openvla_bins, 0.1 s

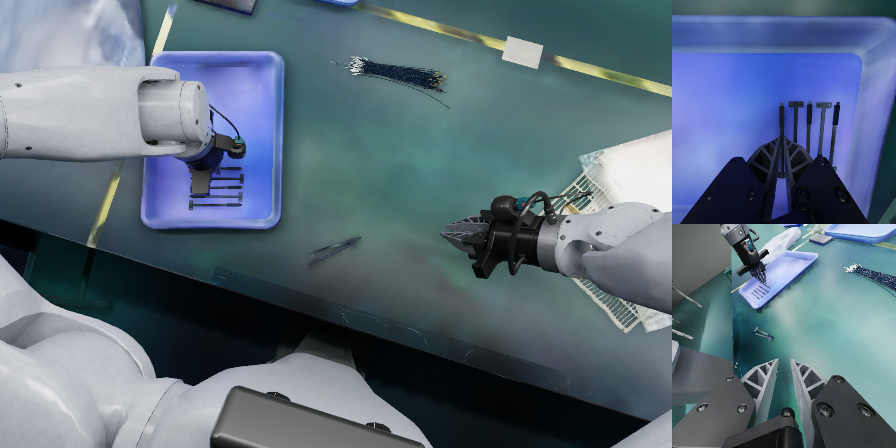R 176 11 739, -68 -9 73, 58 -67 46, 14. L -220 -102 862, 1 16 99, 0 99 -16, 3. Camera 855, 0 -15 -99

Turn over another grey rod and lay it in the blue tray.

128 128 128 128 128 128 44 128 128 129 128 128 128 0
